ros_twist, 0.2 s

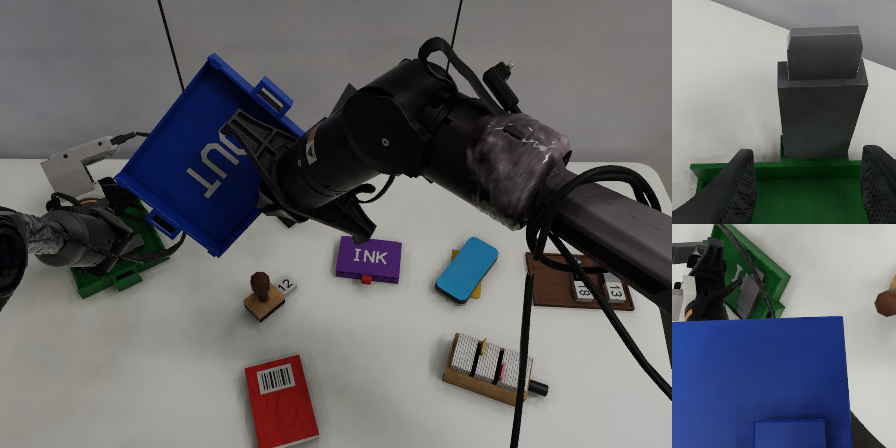R 343 78 263, 33 49 -81, -35 -73 -59, 3. L 530 392 49, 73 44 -52, 52 -86 0, 45. Camera -2 20 688, 59 -1 -80, -2 -100 0

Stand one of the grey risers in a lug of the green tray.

right_twist: {linear: {x: 0.000, y: 0.000, z: 0.000}, angular: {x: 0.00, y: 0.00, z: 0.00}}
right_gripper: {position: 0.000}
left_twist: {linear: {x: -0.015, y: -0.024, z: 0.032}, angular: {x: -0.27, y: -0.11, z: 0.06}}
left_gripper: {position: 0.045}
